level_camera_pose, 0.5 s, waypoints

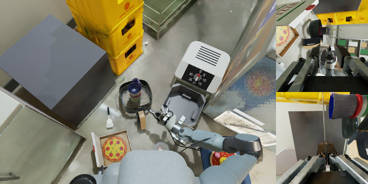R 49 1187 359, -79 10 60, 12 99 -1, 2. L -203 1107 -1, 17 31 94, 8 -95 30, 30. Camera 1449, -1 93 37, 100 1 0
R512797340421510560512599499002 L449777250517531594508405530030

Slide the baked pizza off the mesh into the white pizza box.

R509799353435503576503600500000
